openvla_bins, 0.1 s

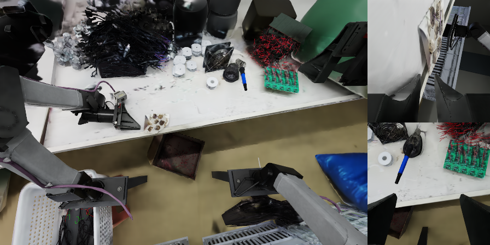R 334 -136 315, -5 -62 78, 100 -3 4, 87. L -196 15 557, 94 6 32, 33 -30 -89, 18. Camera 551, 2 -33 -94

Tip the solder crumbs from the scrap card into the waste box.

128 128 128 128 128 128 255 128 128 128 128 128 128 54
